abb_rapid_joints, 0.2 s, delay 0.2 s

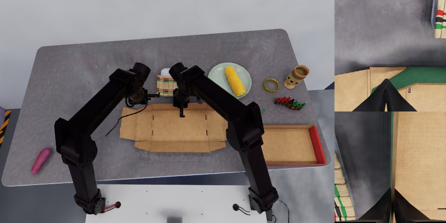R joints 32 132 114 -62 -11 125, 396 -15 57, 1 26 -96, -100 3 -1, 2. L joints -25 116 99 -61 -6 -23, 402 134 91, 19 -1 -98, -3 -100 0, 0. Camera 0 -14 878, 41 4 -91, -2 -100 -5
T_ROB_R: MoveAbsJ [32.3,132.2,113.6,-61.6,-11.4,124.9], vmax, fine, tool0;
T_ROB_R: g_MoveTo 2.3;
T_ROB_L: MoveAbsJ [-25.3,116.5,98.8,-60.5,-5.7,-23.1], vmax, fine, tool0;
T_ROB_L: g_MoveTo 0.0;

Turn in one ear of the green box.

T_ROB_R: MoveAbsJ [32.3,132.1,113.4,-61.3,-11.5,124.8], vmax, fine, tool0;
T_ROB_R: g_MoveTo 0.0;
T_ROB_L: MoveAbsJ [-27.2,113.5,88.9,-54.4,-5.8,-24.9], vmax, fine, tool0;
